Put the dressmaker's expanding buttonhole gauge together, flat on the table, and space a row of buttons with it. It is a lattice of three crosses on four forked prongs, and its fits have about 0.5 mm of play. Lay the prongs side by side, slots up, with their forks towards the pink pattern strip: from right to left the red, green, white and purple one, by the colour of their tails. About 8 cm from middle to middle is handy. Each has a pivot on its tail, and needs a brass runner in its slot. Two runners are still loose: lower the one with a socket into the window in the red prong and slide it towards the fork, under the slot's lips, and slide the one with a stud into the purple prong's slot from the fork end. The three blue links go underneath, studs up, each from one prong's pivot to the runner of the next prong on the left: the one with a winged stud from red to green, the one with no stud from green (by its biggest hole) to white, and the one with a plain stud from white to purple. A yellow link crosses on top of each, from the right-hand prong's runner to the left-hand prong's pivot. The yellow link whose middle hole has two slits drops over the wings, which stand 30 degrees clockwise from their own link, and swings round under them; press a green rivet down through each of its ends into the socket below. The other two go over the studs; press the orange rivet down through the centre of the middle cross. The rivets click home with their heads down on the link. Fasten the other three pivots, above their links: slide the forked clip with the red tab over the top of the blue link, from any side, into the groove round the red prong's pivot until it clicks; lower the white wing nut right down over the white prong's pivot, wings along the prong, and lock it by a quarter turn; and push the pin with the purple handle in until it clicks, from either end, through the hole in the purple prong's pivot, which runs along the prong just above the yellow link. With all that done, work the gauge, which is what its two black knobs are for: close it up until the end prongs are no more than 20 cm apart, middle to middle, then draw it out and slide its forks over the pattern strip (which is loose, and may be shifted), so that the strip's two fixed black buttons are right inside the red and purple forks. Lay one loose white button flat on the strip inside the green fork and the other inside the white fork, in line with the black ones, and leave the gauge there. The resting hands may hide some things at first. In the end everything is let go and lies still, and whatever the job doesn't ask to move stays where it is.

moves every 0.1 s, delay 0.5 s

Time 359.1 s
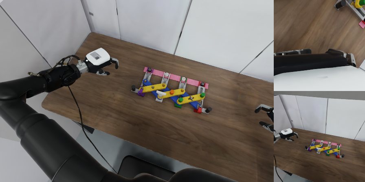C564 R635662301471593522474470592038e648624198 L470663360539592501579466552037e409600295

done
